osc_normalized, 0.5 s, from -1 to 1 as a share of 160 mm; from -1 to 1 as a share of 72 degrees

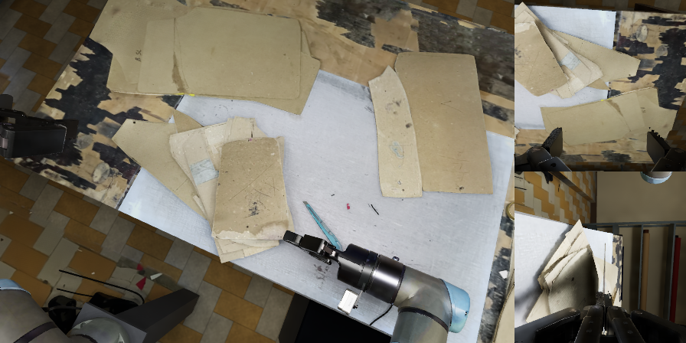R 394 14 101, 4 95 -31, 3 31 95, 2. L 376 372 418, 48 2 -87, -3 100 0, 88. Camera 326 61 767, 25 11 -96, 40 -92 0

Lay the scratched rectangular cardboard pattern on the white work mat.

[0.001, -0.490, 0.127, 0.041, -0.005, -0.031, 1.00, 0.000, 0.000, 0.000, 0.000, 0.000, 0.000, -1.00]
